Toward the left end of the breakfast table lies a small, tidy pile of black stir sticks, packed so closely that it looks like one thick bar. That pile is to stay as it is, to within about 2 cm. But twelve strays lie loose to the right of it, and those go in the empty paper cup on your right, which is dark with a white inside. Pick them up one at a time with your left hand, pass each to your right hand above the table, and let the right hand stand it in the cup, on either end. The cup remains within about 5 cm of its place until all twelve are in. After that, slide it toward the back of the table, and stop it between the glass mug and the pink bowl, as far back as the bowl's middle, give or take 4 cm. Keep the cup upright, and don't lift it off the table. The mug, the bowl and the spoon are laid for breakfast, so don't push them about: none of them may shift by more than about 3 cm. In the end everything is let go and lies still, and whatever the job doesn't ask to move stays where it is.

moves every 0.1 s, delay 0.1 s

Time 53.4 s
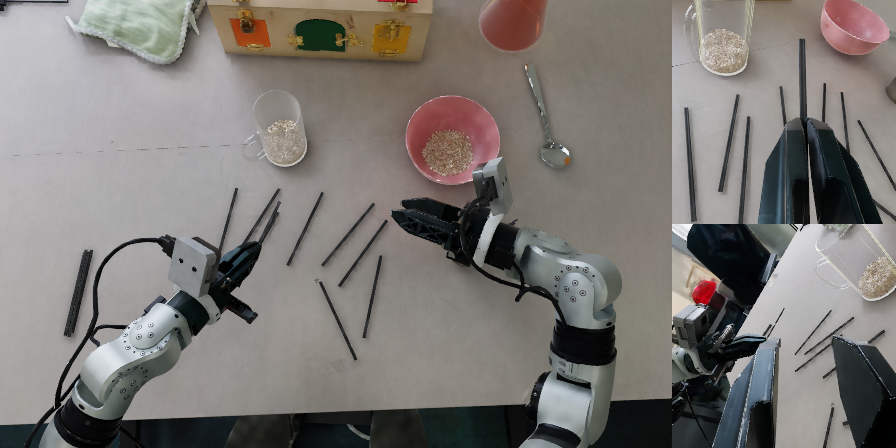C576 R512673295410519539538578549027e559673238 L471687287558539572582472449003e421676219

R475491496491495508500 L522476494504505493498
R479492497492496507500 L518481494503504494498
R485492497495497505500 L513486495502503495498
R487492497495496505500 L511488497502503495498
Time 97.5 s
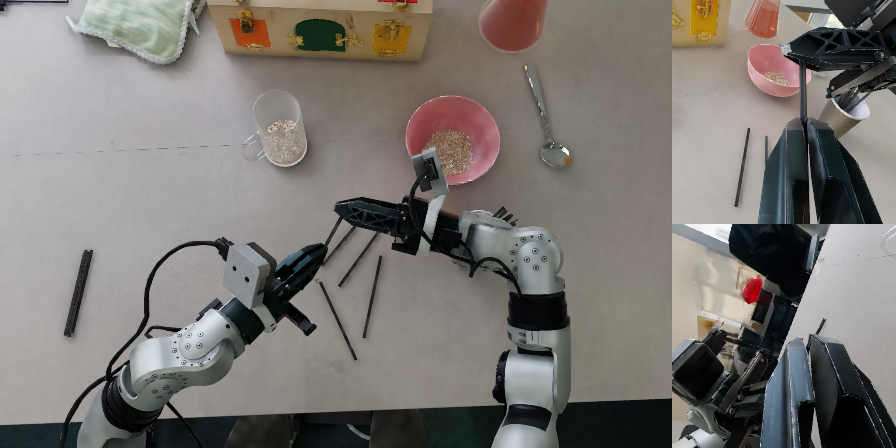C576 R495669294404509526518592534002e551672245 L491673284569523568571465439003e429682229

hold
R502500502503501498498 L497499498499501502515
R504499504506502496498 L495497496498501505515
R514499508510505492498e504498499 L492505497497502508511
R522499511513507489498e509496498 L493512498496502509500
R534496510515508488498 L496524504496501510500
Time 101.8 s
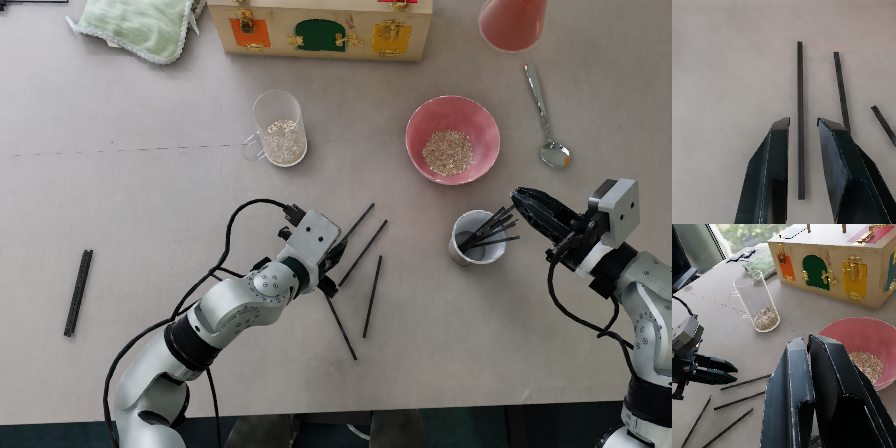C576 R545665297430522567571530564002e573664223 L496711295552565555577492437016e441681242

R498519499 L504519504
R495529498 L503518503
R493534497 L501518501
R493535497 L500514500
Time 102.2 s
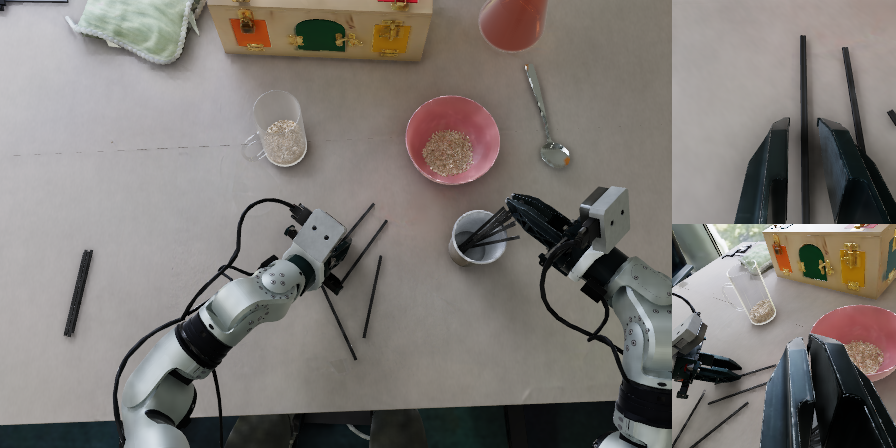C576 R545672297430523568571531563002e572668222 L498716296552565556577493437016e442682242

R493533497 L500511499
R495526498 L499510496
R496520498 L498510495498500502500
R497510499501499499514 L498510495497500502483
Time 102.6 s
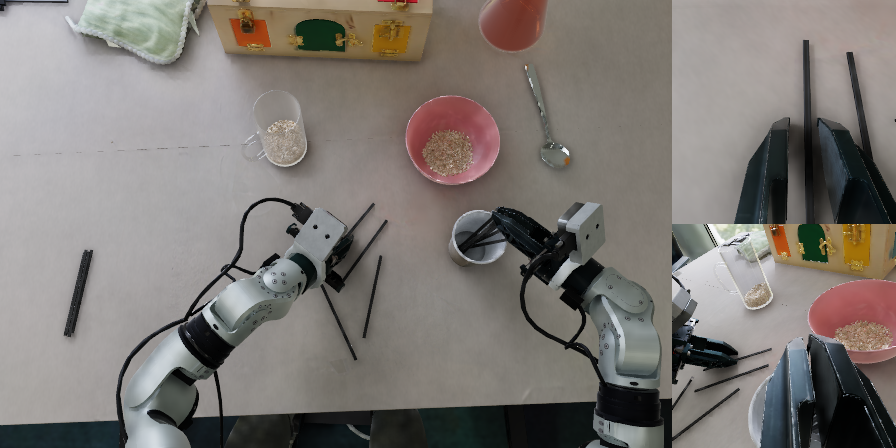C576 R544682296430523568571530563002e570673220 L498716297553563557577493437016e443682242

R497506499500499500511 L498510494497500502483
R497503499500499500508 L498510494497500502494
R497502499 L497510494497500502500
R496501499 L497510494497500502500
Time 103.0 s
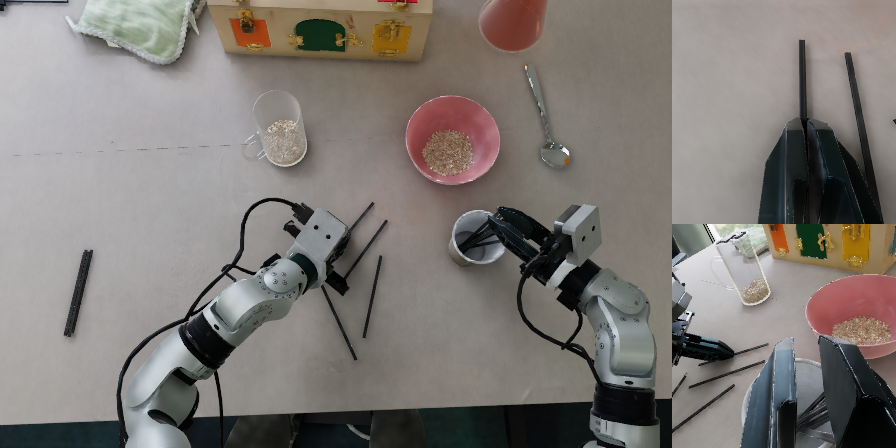C576 R544684296431523568572529563012e569673220 L499716297553563557577493437003e443682242

R496501499 L498509494497500502500
R496495498495497504500 L498502493498501499498
R496488498491495507500 L497495493500501496498
R490480498486493511515 L496481490502502492498
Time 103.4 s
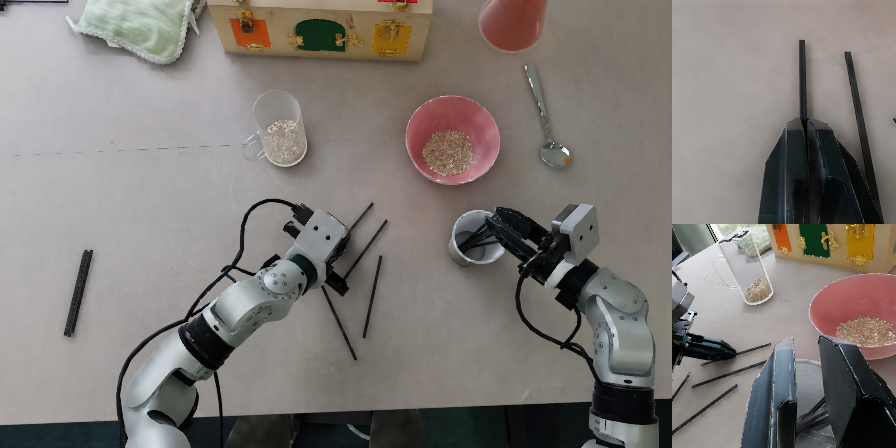C576 R543683296429523566570531564012e569673221 L498716297553562558577493437003e442682242

R484475497483492513515 L496468491504501489498
R474479494481492513510 L499457489505502487498
R468485493481492513500 L499454488505502487498
R475492494486494509500 L499466491504501490498
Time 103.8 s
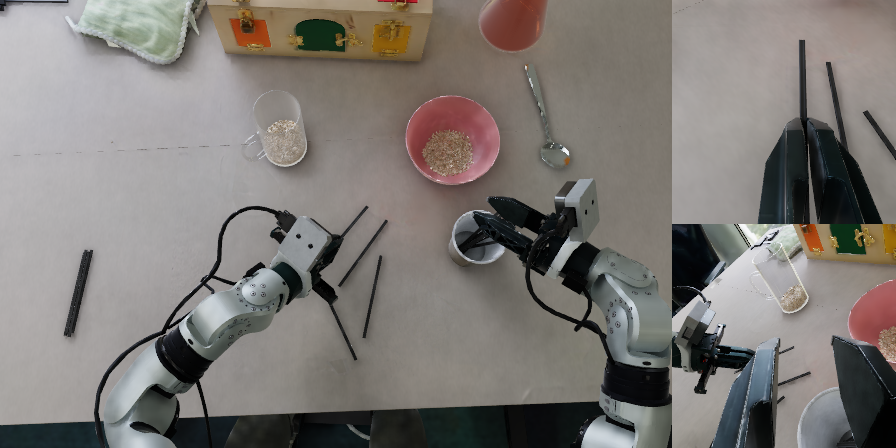C576 R537675296420523556559551563027e569668227 L496708293559555559575488435003e437682238

R472494494487493510500 L499466491504501490498
R469495494485493510500 L497463489504501489498
R473496495488494509500 L497469491504501491498
R472496494487494509500 L497467490504501491498
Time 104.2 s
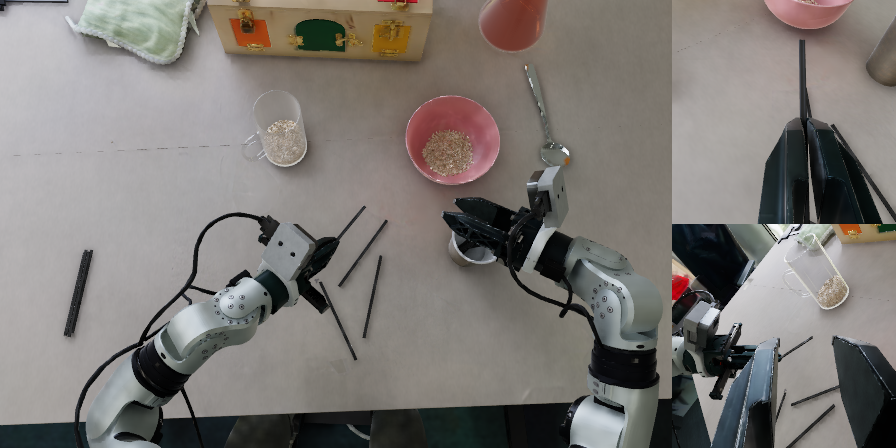C576 R527673295414521546548566558027e567668232 L494696290565546560573483434003e432681235

R471496495487494510500 L496466489504501490498
R473494495488494509500 L495470490503501491498
R478494496489495508500 L497473491503500492498
R480493496491495507500 L497475493503500492498e497500494
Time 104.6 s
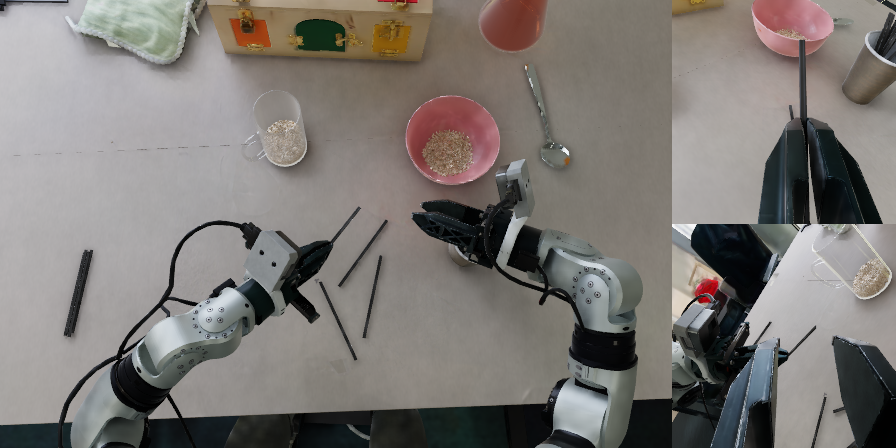C576 R518673294410519538537578551027e563670237 L493687287569538561571480433003e429679233

R479491496492495508500 L497476492503500493498
R483492497493496506500 L496480494502500494498
R487493497495497505500 L498485495501501496498
R486489497492495507500 L497484495502501494498
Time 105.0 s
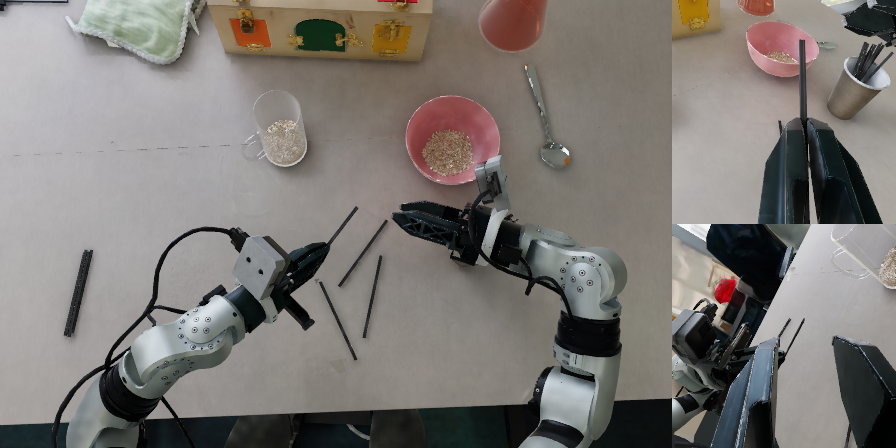C576 R512671293407516533530584544027e560670240 L492680285572531562569477432003e428679231

R483485496488493510500e493491512 L496480493503501491498
R486487496490494509500e495491510 L497483495503501492498
R492494496494496505500 L499489497502500495498
R497497498499498502500 L500496499
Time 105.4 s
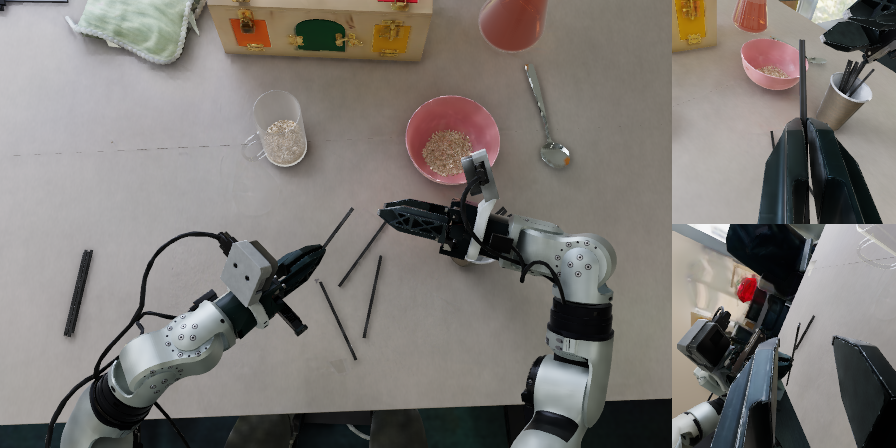C576 R508668293404511527520591537027e558669243 L491675284574524562567474430003e427679229

R498496499 L499498499
R498495499
R499496499
R499497499
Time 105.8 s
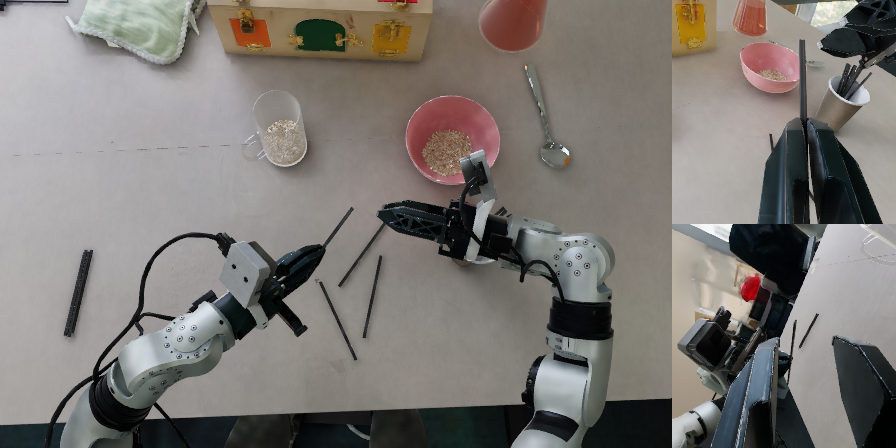C576 R508668293404510526519591536027e558668243 L491674283574523563567474430003e426679229

R499497499
R499498499
hold
hold
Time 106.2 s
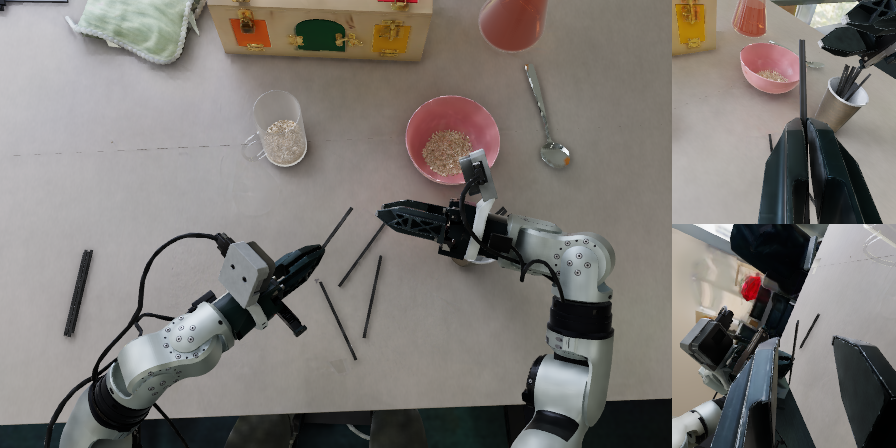C576 R507668293404510526519591537027e558668243 L491674283574523563567473431003e426679229

hold
R485502498
R470505497
R473504498
R478502501
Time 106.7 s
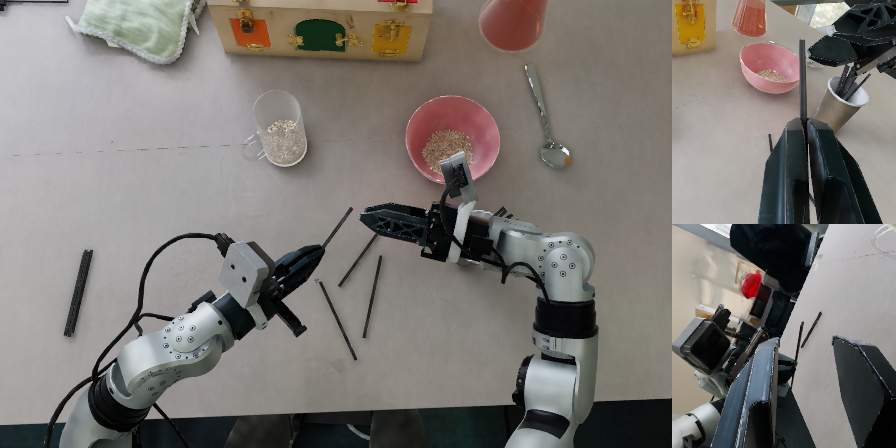C576 R501669292404510525518591537027e555671243 L491674283574523563567473431003e426679229

R479504503
R482504501499500500472
R492503501499500499472
R498501500500500499484
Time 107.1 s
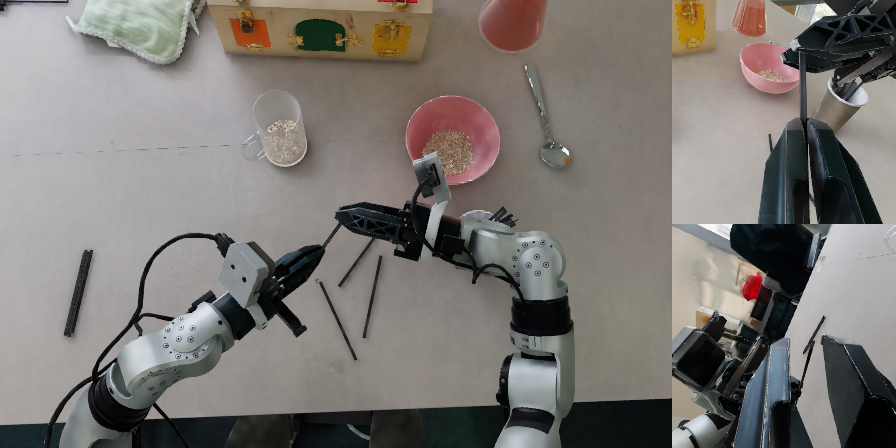C576 R495670293404510526519591537009e552673244 L491674283574523563567473431003e426679229

Re495503500
hold
hold
R502500502503501498498 L498499497498500503515
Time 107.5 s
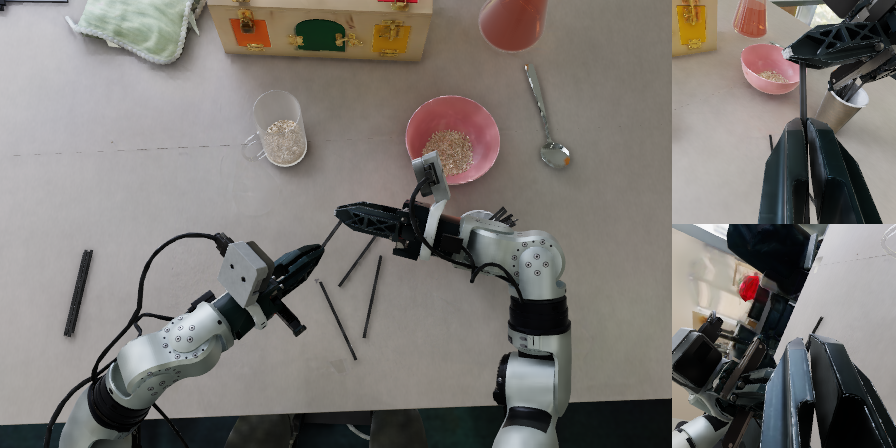C576 R495670293404510526520591537002e551673244 L491674283574523563567473431003e426679229

R505500504506502496498 L495497495497499505515
R517498508511505491498 L496507494496499508511
R527497512514508487498 L500516495496498509500
R536495512515508486498 L505526499495498510500
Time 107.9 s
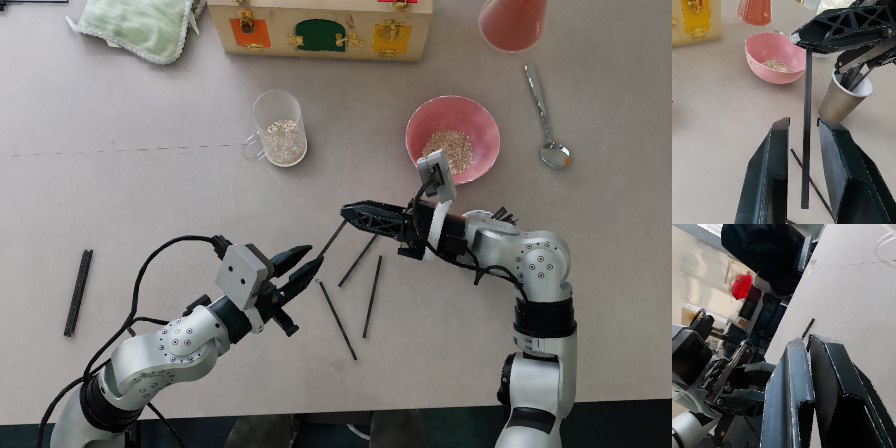C576 R498669294405514529526587543002e553672244 L489675282572530563570475433016e425677229

R539494510514507487498 L510530501495498510500
R536494508512507489498 L510528504496498508500
R537494506511506489498 L509529506497497509500
R540495505512507489498 L509530507497498510500
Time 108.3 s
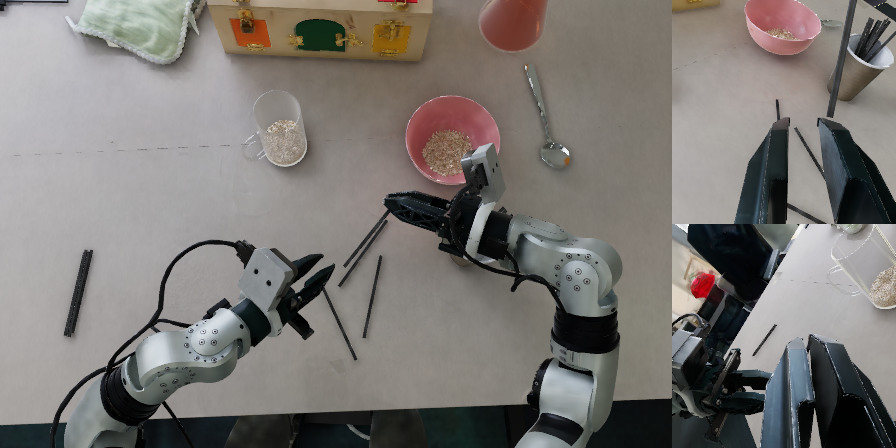C576 R510667296410522538541574553002e560668241 L493684281568540561572478435016e428679232

R539496506511507490498 L509527507497498509500
R538496505512507490498 L508529508497498509500
R541494506513507489498 L510529508497497509500
R539495505512507489498 L509527508497498509500
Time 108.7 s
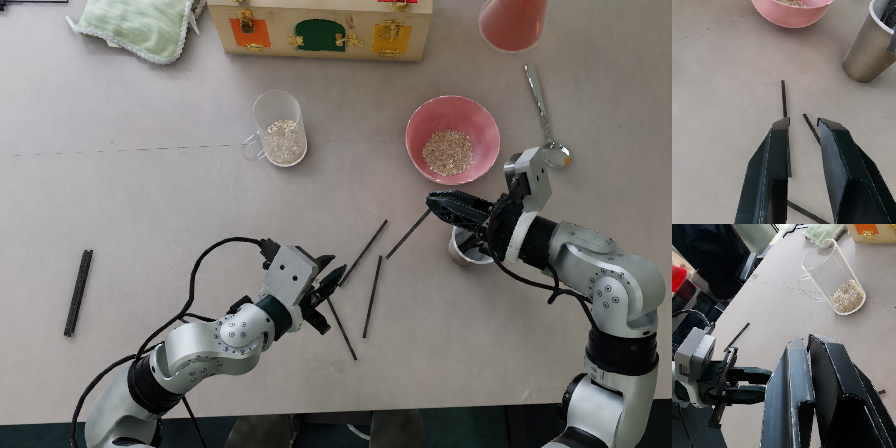C576 R523665296415528546552562559002e566664236 L496694283562549560575482437016e433682234

R537496505512507490498 L509525508497498509500
R533498504510507491498 L506522508498498508500
R532497505510507492498 L507519507499498507500
R527496505509505493498 L505515506499499506500
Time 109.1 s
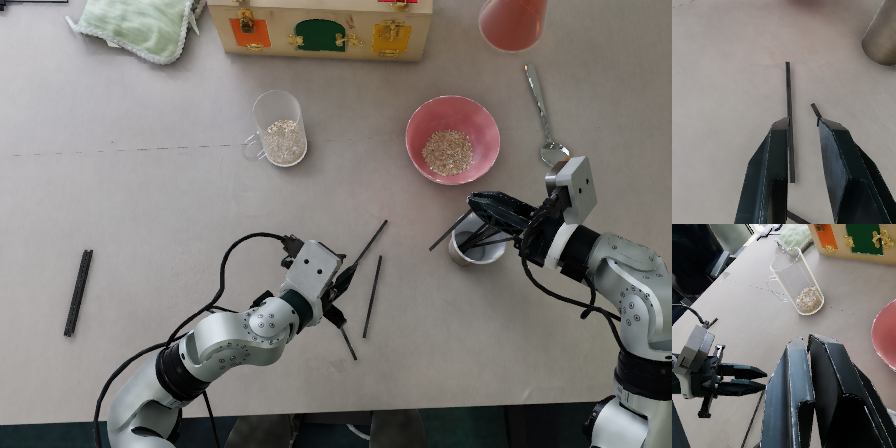C576 R534664296421531553561549562002e571661231 L500703285557557559578486439016e438684237

R522497505507505495498 L504510505500499505500
R520500505506506494498 L503508505500499505500
R518502504506506495498 L503506505500499504500
R517501503507505494498 L503505505500500504500
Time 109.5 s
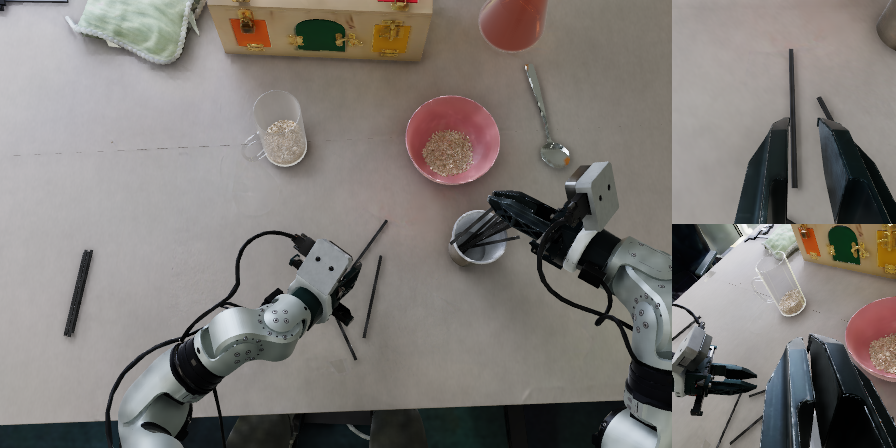C576 R539665296425532557566541563002e572660228 L501707286553562558579488440016e441684238

R516499504507505494498 L502505504500500504500
R516499504507505494498 L503504504500500504500
R517500504506505494498 L503504504501499504500
R515500503505505495498 L502503504501499503500
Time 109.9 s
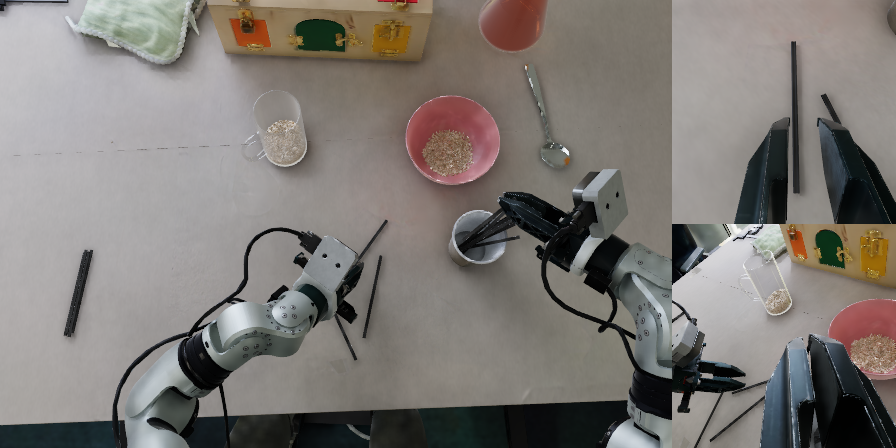C576 R542665296428532561569534564002e573660226 L502710286550565557580490440016e443684239

R512498503504504497498 L501500504
R509498503503504498498 L501498503
R509498504502504498498 L502497503
R509499503501504498498 L502497502
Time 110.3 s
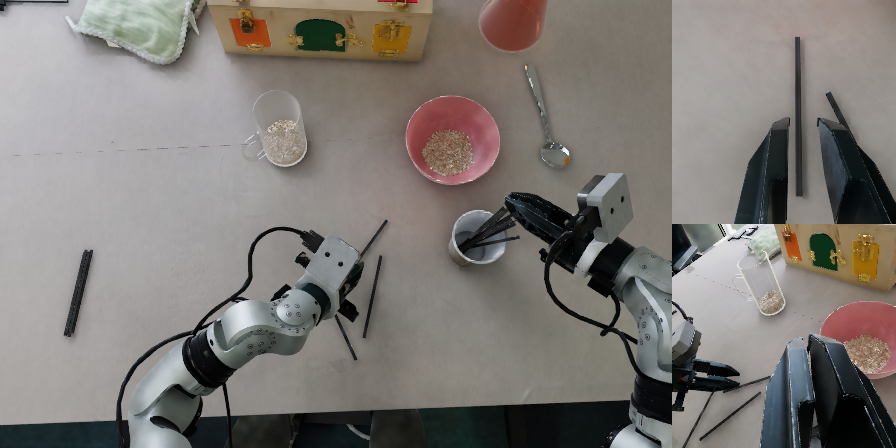C576 R544665296429532563570531564002e573660225 L502711287549566557581491441016e444685240

R509499503501504498498 L502497502
R507499503501503498498 L502497502
R505500502 L501497501
R503501501 L501498501
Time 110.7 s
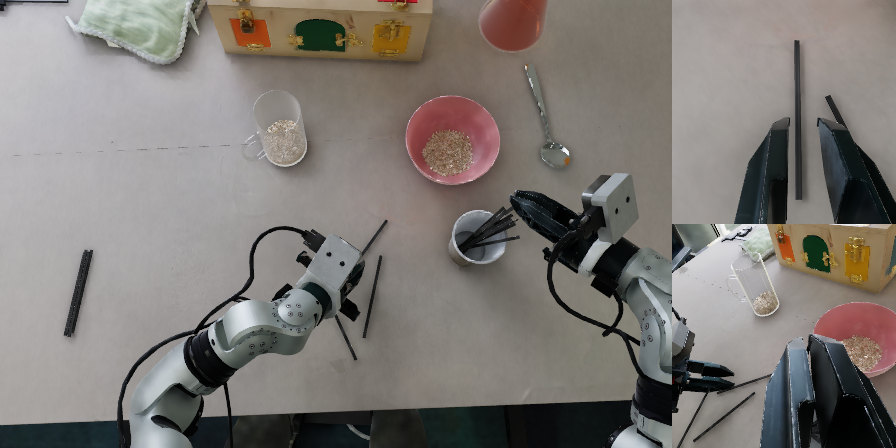C576 R545665296431532565572529563002e574660224 L502710287548566558580492441016e444685240

hold
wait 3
L501505501
L502510503
R498509499 L502516504
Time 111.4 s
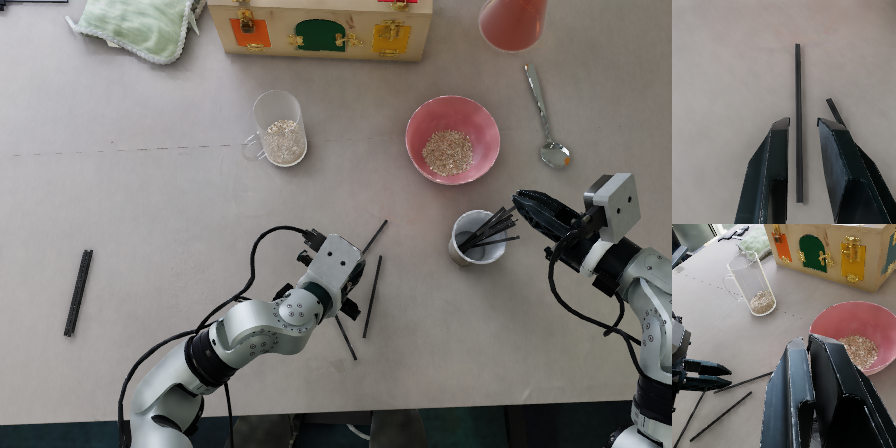C576 R546665296431532565573529562002e574660224 L502711288548565559581493441016e444685240

R497518499 L502520503
R495528498 L501519502
R493533499 L500518501
R493534498 L499513500
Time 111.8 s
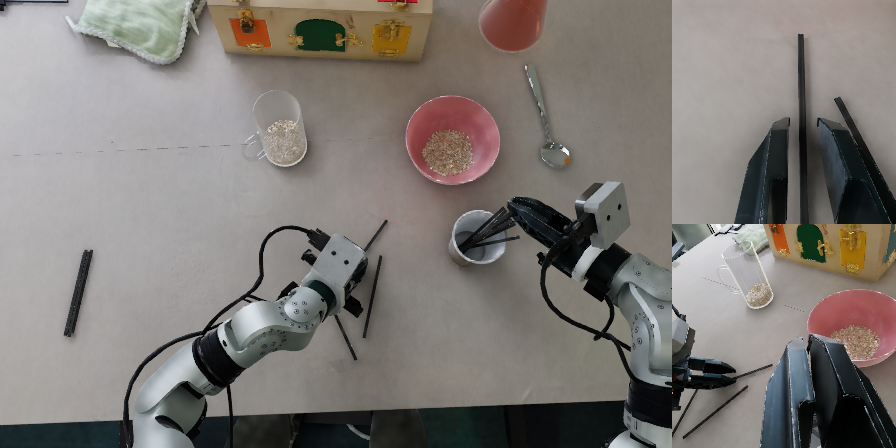C576 R546672296432533565573529562002e573664222 L503716289548565559581493441016e445685240

R493532498 L499510499
R494525498 L498510497
R494520499 L498510496497499501500
R496511499500499501514 L497510495497499502483
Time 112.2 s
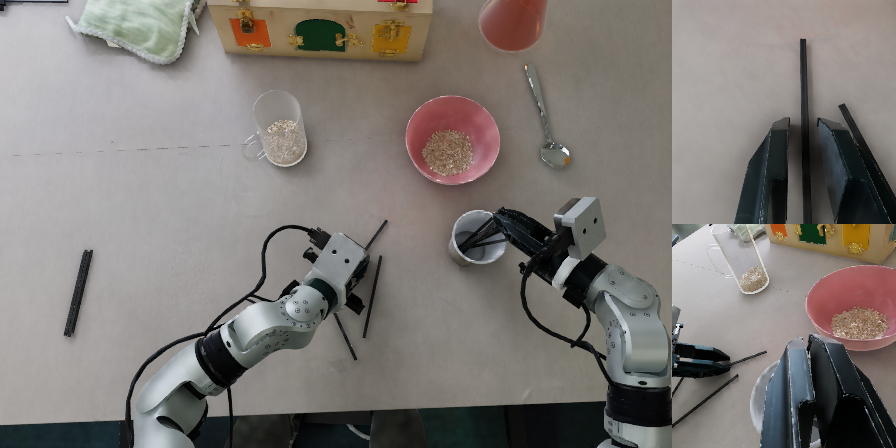C576 R544682295432533566573528562002e571669220 L504716290549563560581493441016e445686239

R496506499499499501511 L496510495497500502483
R496503499499499501508 L497509494497501502494
R496503499 L496510495497500502500
R496502499 L496509495497500502500
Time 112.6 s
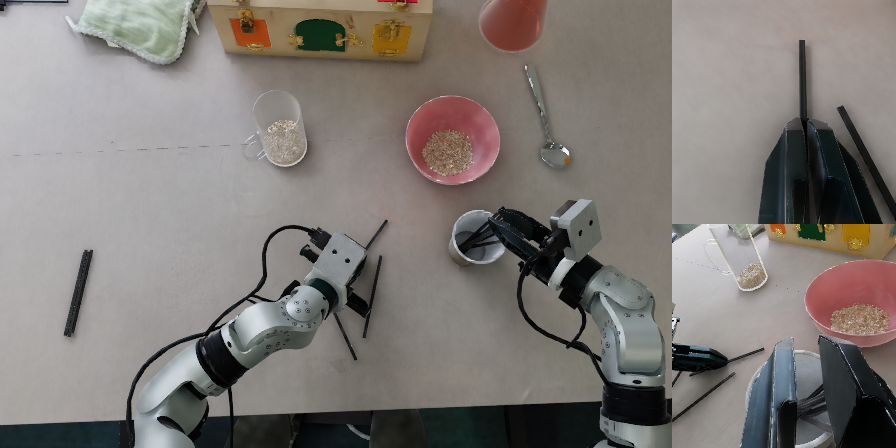C576 R544684295432532566573528562012e571670220 L504716290549562561581493442003e445686239

R497502499 L496509495497500502500
R496494499495497504500 L496501495499500499498
R496488499491496508500 L495494495500501497498
R490480498486494512515 L493480494502501493498
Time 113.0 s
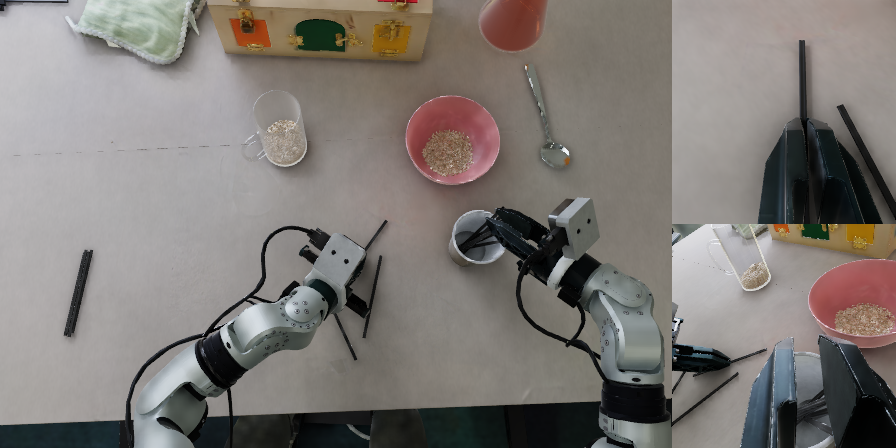C576 R543683296430533564572531562012e571669222 L504716290550562561581492442003e444686239

R484476496484494515515 L493468495504501490498
R473479494483493515510 L495455496506502486498
R467485493482493515500 L494450497507502485498
R475493495487495511500 L496462498505501489498
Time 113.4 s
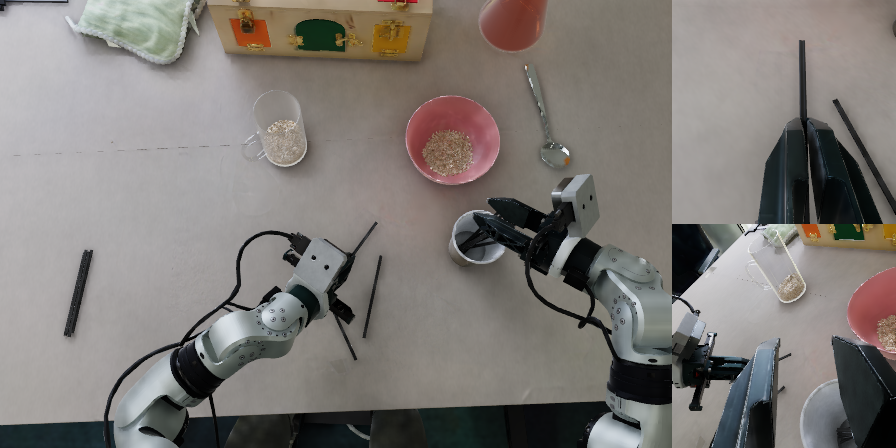C576 R537675296421530554561551561027e570666228 L500708288555556562579487440003e439685236

R473496495487495511500 L496462497505501489498
R469496495486494512500 L494459496505501488498
R472495496489494510500 L494466497505501490498
R472496495488494510500 L494463496505501489498
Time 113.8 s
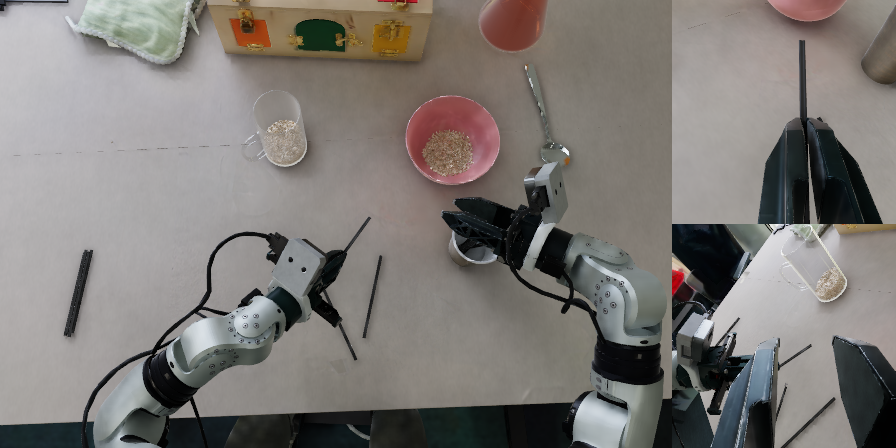C576 R527673295414526545549567556027e567666233 L497698286561548563577482439003e434683234

R470496495487495511500 L493461496505501489498
R472495495489495510500 L493465497505501490498
R477492496491495509500 L495467497505501490498
R480491497492496508500 L495471497504501491498
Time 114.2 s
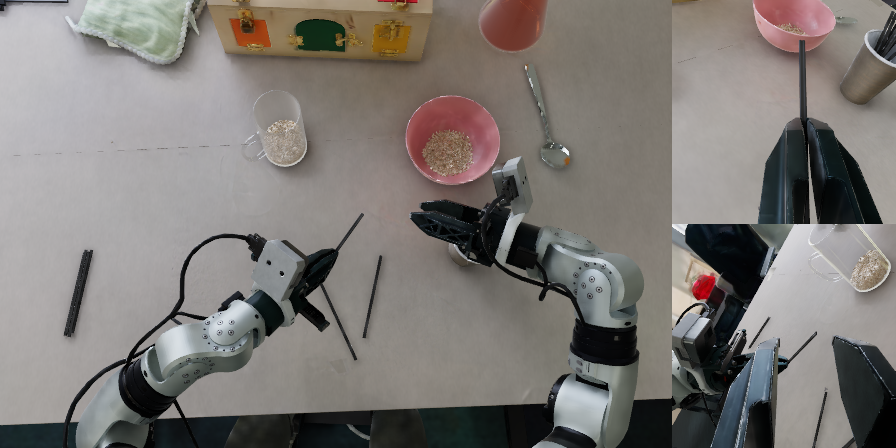C576 R518673294410522537539579548027e563668238 L494688285566539564574477437003e430680232

R479491497492496509500 L494471498504501492498
R483492497493496508500 L495475498504501493498
R487492498496497506500 L497480499503500494498e498500497
R485489497493495508500 L496478498504500492498e498501495
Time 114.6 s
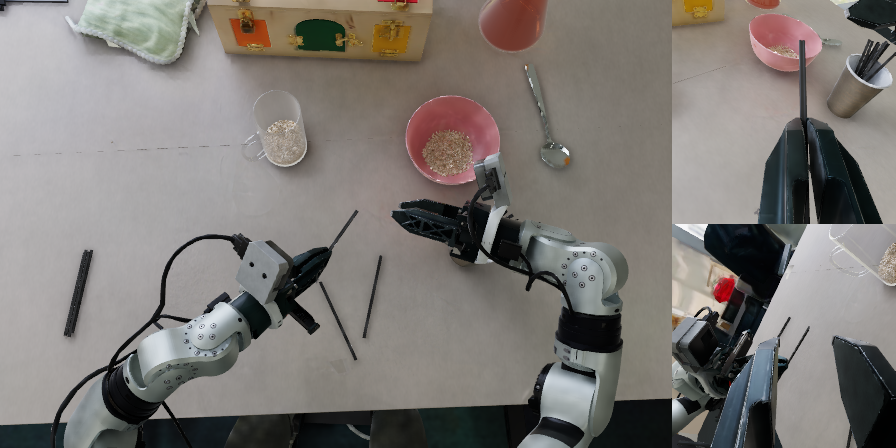C576 R512671294407517532530585542027e560669241 L492681284569533564572474436003e427679231

R482485496489494512500e493494510 L495474498505501490498
R486487497491495510500e495494508 L495479499504501492498
R492493497495497506500 L497485501503500494498
R497496498 L499492500502500497498
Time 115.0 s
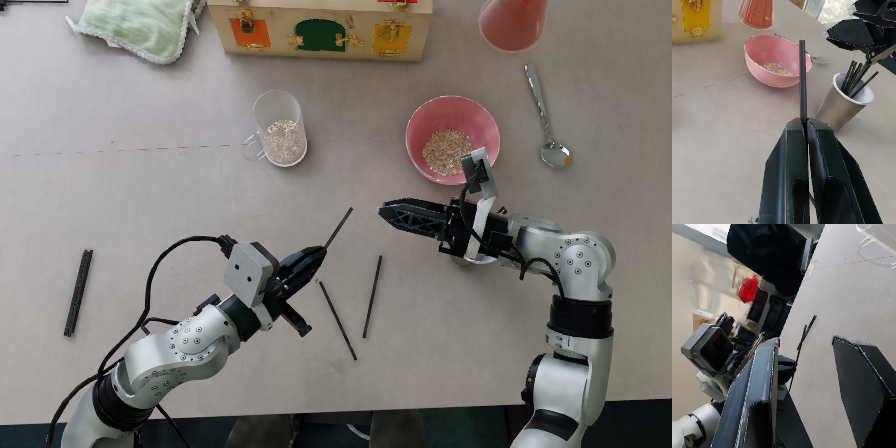C576 R508668294404511527520591535027e558668243 L491676283572526564569470434003e427679229

R497496498 L499494500
R497496498 L500494501
R497496498 L499494502
R497497499 L499495501
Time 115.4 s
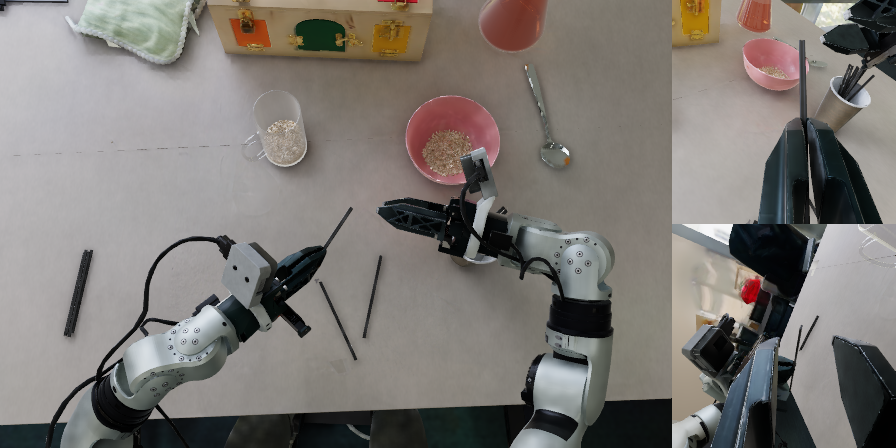C576 R508668294404510527519592535027e558668243 L491675283572524565569470434003e427679229

R498498499 L500496501
L500498500
hold
hold
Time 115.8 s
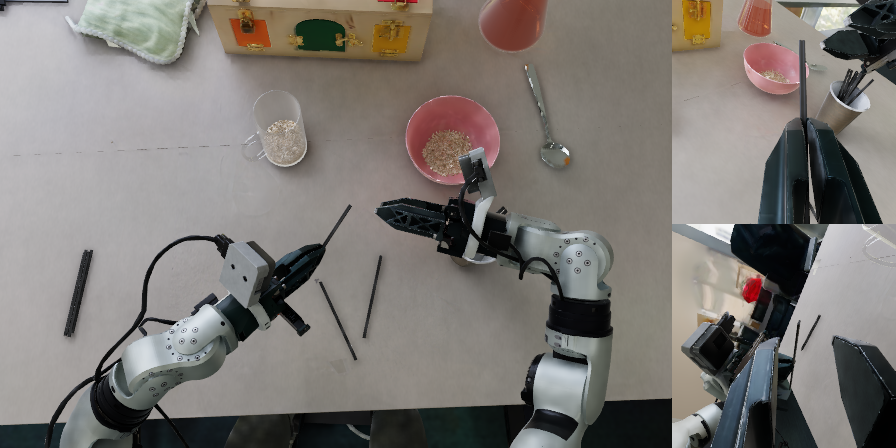C576 R507667293404509526519592535027e557668243 L491674284572523565569470434003e426679229

hold
hold
R485502499
R471505497
R474505497
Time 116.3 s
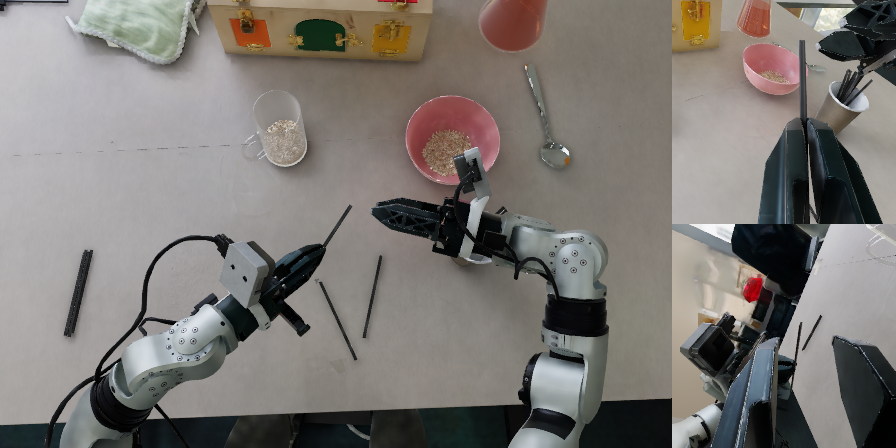C576 R504668293404509526518592535027e556669243 L491674284573523565569470434003e426679229

R480503501
R480504503
R484504502499500499472
R493503501499500499472e491504502
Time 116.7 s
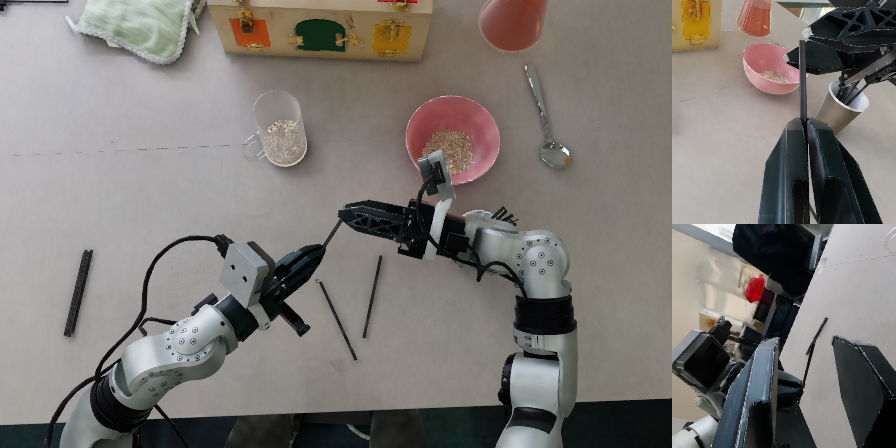C576 R495669293404508526517592535021e552673244 L491674284573523565569470434003e426679229

R500502501499500499485e495502501
hold
hold
hold
